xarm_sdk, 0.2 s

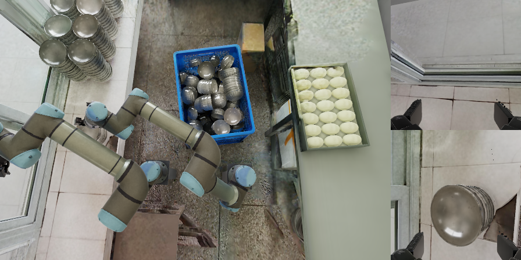R 209 554 275, 0 52 -85, 4 -85 -52, 87. L -2 781 434, -30 44 -85, 95 9 -29, 87. Camera -26 -24 1314, 22 4 -97, 5 -100 -3
right.set_servo_cartesian([208.9, 553.7, 275.2, -148.5, -1.1, 1.8])
right.set_gripper_position(844)
left.set_servo_cartesian([-2.3, 780.9, 433.9, -160.9, -26.4, 86.5])
left.set_gripper_position(848)

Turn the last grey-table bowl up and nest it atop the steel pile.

finish()
